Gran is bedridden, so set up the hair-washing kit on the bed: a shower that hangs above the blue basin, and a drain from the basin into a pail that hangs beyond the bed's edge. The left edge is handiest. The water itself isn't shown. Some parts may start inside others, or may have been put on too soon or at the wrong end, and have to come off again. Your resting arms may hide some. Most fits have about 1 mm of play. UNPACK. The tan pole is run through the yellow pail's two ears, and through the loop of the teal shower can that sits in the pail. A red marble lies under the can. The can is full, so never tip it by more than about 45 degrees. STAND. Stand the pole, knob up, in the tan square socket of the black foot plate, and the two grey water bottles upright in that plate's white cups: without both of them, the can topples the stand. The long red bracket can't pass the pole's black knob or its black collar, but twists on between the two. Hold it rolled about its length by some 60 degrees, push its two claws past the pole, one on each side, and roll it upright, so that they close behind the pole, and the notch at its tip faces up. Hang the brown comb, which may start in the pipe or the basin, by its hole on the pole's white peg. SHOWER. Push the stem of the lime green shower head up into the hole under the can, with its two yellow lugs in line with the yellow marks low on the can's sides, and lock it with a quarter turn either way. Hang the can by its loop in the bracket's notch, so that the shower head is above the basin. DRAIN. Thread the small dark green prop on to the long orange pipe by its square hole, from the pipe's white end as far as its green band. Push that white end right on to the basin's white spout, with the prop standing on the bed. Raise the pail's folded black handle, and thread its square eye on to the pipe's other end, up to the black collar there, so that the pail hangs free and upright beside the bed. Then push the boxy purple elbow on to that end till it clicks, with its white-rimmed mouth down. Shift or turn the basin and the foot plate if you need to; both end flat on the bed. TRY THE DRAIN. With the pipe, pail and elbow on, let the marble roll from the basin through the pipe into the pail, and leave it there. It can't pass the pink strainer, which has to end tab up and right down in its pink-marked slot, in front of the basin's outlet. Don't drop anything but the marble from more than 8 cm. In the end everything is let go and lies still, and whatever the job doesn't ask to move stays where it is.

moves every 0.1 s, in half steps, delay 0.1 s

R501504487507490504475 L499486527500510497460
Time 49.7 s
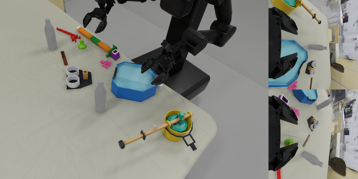C546 R444680540458558430414498551083e545633623 L533680439430556456446499584083e644633516

R503506476513480509475 L499470554501520496460
R506506473512480508479e452486534 L499468554501520496460e543480463
R506508473512482508489e449484534 L499484557501522493469e544478453
R508512474515480511500 L499494568500528492486
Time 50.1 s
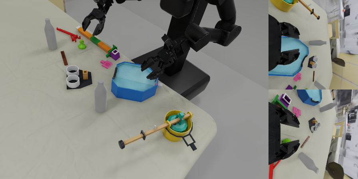C546 R444681536462561430409490540059e539631627 L533675447427559464456500590045e649630512

R508510477510484507500 L498496561501524496494
R505506474510482507500 L501504561503522494500
R505508472516478509500 L499510568501526493500
R505508474513482509500 L499510559501522493500
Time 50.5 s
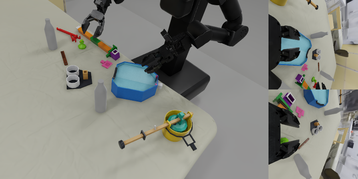C546 R445682532467565431406480527058e530630630 L532675460425562478472501596036e655627506

R506506479509486505500 L500514558501522493500
R504508481509486505500 L498518567501526493500
R501504484507488504500 L498516558501524496500
R504504484507490504500 L498524555501522496500
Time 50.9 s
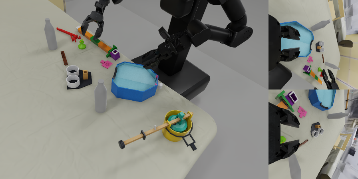C546 R446683527471568433404474515058e522629631 L532678472426566491489501599036e658624499

R502506486509490505500 L500534558500524494500
R504504484506490505500 L500534558501522493500
R504506481509484505500 L500540552501520493500
R503508476513480509500 L499548551501520496500
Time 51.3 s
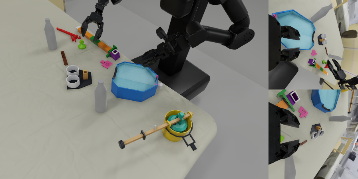C546 R447684525474571434405470506058e517628630 L532684483428569503504500600036e658624493

R502506474513482509500 L500548544501518496500
R509510470514478508500 L501528525500510497500
R506512464519472512500 L499508507
R504512460519470515500
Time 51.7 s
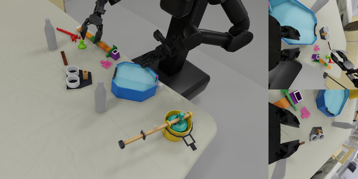C546 R447686519478576438408464488058e507626628 L532691490430571510513499599036e656624490

R507512457519470515500
R509512459520470513500
R507510460520470513500
R504510460520470513500
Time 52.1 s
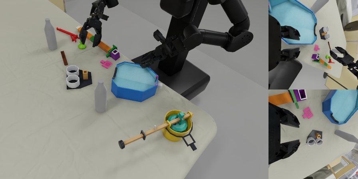C546 R448688511483582445417458463058e495624621 L532692490430571510513500599036e656624490

R504510460520470513500
R504510460519470515500
R506512462519470515500
R507512460520470513500
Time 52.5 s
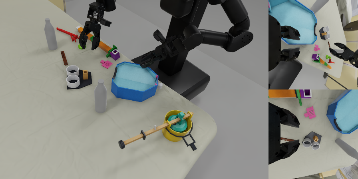C546 R449690504485588454432457440058e486622612 L532692490430571510514500599036e656624490

R506510459520470513500
R503510459519470515500
R504510460519470515500
R503510462520470513500
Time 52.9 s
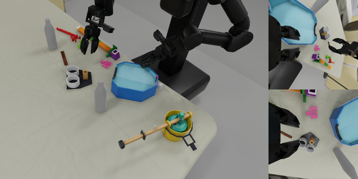C546 R450692496484592464452461422058e481622601 L532692490430571510514500599036e656624490

R503510462520470513500
R500510462519472515500
R503510462519472515500
R502508469516478512500
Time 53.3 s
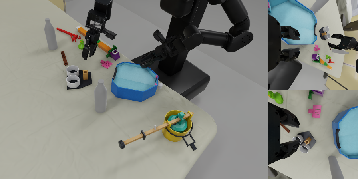C546 R451694488481595474474469409058e477620589 L532692490430571510514500599036e656624490

R501506476513482509500
R501506482512484508500
R499506480512484508500
R501508473515478511500
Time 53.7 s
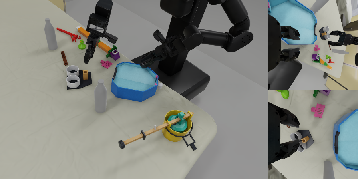C546 R452695483478595480488477403058e476619580 L532692490430571510514500599036e656624490

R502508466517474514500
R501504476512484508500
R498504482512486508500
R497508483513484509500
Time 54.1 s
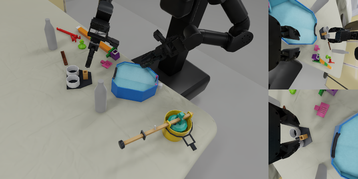C546 R453697478474595485504486401058e476617571 L532692490430571510514500599036e656624490

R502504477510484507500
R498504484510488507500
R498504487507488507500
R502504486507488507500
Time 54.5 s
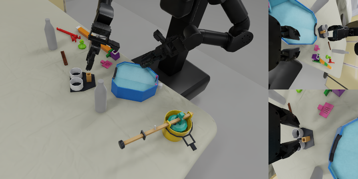C546 R453698474470595489515494401058e477615564 L532692490430571510514500599036e656624490

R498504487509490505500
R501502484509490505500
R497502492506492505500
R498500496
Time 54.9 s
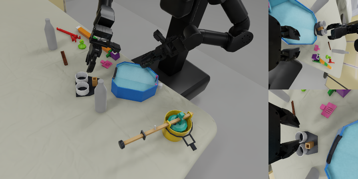C546 R453698472468594492522499403058e478614559 L532692490430571510514500599036e656624490

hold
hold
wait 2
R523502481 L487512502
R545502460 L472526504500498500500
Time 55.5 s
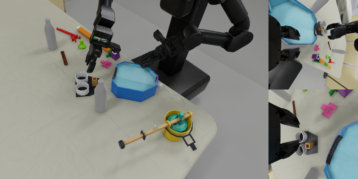C546 R453698471467594492523501403058e478613558 L532692490430571510514500599036e656625490

R541502468 L475520504
R536502473 L478516506
R539504468 L477518504
R543504466 L480514503
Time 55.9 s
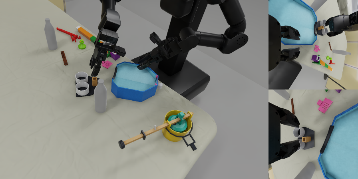C546 R462698464467594492524500403058e483614552 L527697491430571509513500599036e652628490

R521516481500502500500 L480514503
R509526484 L479518505
R510520490 L485512505
R499522499 L493502502
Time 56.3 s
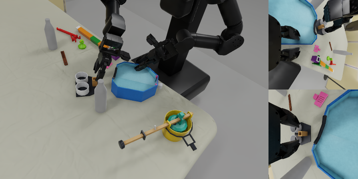C546 R467701458467594492523500403058e488615546 L524700491430571509513500599036e648631491

R490526502e502492489
R493526502e502492489
R489514500
R492514500
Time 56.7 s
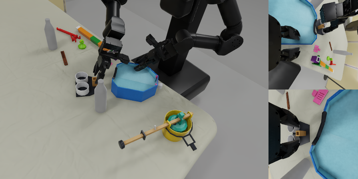C546 R466706458467594492523500403058e490614543 L523700491430571509513500599036e648631491

R494514500
R494514500
R496514499
R497514500
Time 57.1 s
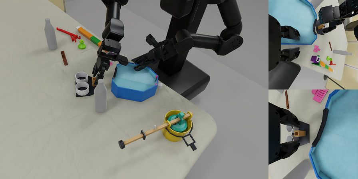C546 R465708458467594492523500403058e491614542 L523700492430571509513500599036e648631491

R497508500500502497460 L500500500500500500464
R499504501500500497460 L500500500500500500464
R499498501500500500460 L500500500500500500473
R499498501500500500468 L504506501500500497491
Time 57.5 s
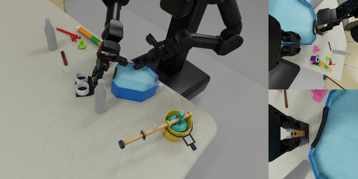C546 R465710458467594492523500403030e492614541 L523699492429570509513500599007e648631491

R499500499500500500473 L507504498
R499500499500500500473 L506502500
R499498499499502501473 L506504500
L504504498
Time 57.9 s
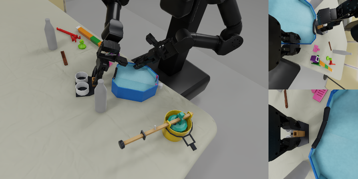C546 R464710458467594492523500403028e492614541 L523699492430571509513500599005e648631491

L504504498
L504504498
L504504498
L504504498
L503502500
L503502500
L503502500
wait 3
R503492500 L513500495500504500496
R501486501 L522496494500510500496
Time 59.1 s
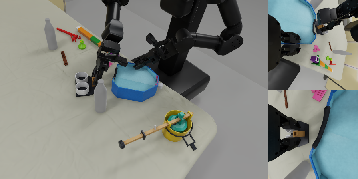C546 R464710458467594492522500403028e492614541 L524699492430571509513500599005e648631490

R507488504499506499490 L534496490500516500496
R513494509499510499490 L538496489500520500496
R520500513501512499490 L539498487500520500496
R520502513501514499490 L538498486499520501496
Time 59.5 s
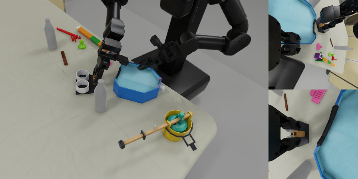C546 R466708460467594494517500401028e491615543 L531699490432571517525500597005e653625483

R520500511499516499490 L539498487501520501496
R524500512499514499490 L539498487501520501496
R523500513500514500490 L539498485500520500496
R519500515500514500490 L541498486500520500496
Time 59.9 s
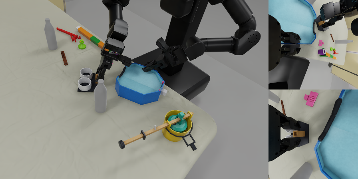C546 R469708463466594498506500400028e492618545 L539699488435571527539500592005e658618475

R520500513499514499490 L541498486500520500496
R522500512499514499490 L541498489500520500496
R519502515500514500490e503502500 L539498487501520501496
R519502512500512500490e501500499 L536498490501518501496
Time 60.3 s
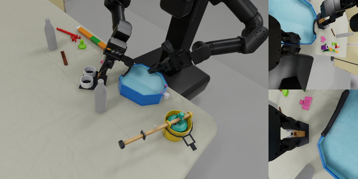C546 R473708466467594502494500400028e493620546 L548699485440571537552500585005e660611469

R510500504 L522498491499512501496
R506504500500502500490 L520498494500510500496
R504508498 L520498494501510501496
R503510500 L518498492501510501496
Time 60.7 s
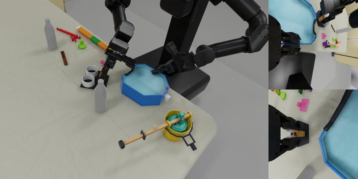C546 R474708467466594503490500400028e494620546 L554699483444571542560500580005e661606465

R501508501 L515498495500508500496
R504506501 L508498497
R504504501 L507500498501506501496
R503502500 L510500498501508501496
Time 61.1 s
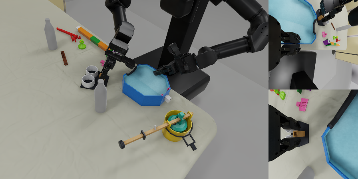C546 R474709468466594503490500401028e494620546 L556699482446571544563500577005e662604463

L513502495500508500496
L511504497
L507502498
L504502498
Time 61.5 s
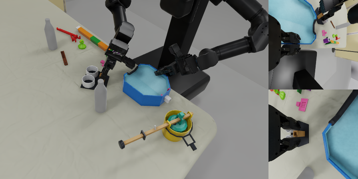C546 R474710468467594503490500400028e494620546 L558699482447571547566500575005e661603462

L504502498
L504502498
L501502499
L501502499
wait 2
R500500500500502500522 L501502499500500500522
R500500500500502500522 L501502499500500500522
R500500500500502500519 L500500500500502500519
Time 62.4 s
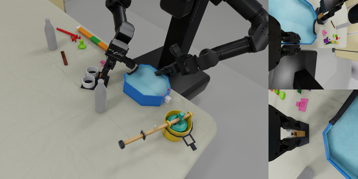C546 R475710468467594503490500401034e495620546 L559700482447571547566500575013e661603462

R499502501500500500509 L497498503501502501508
L496496502
L496496502
L497498503
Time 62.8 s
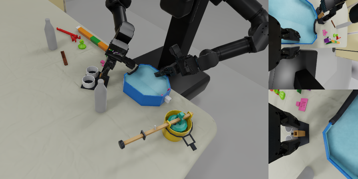C546 R475710467466594503490500401048e495620546 L559700481448571547567500574025e661603462

L497498503
R508478500 L512480490
R518454498 L525464477
R522440494 L534458469
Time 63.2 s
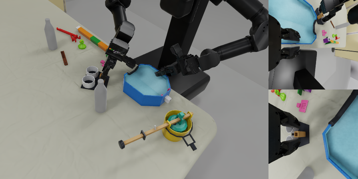C546 R476707468467594504489501401048e494620546 L560697480447570547567500575025e662600461

R521438492 L536458473
R511462494 L524476486
R504486493 L510494498
L503500503
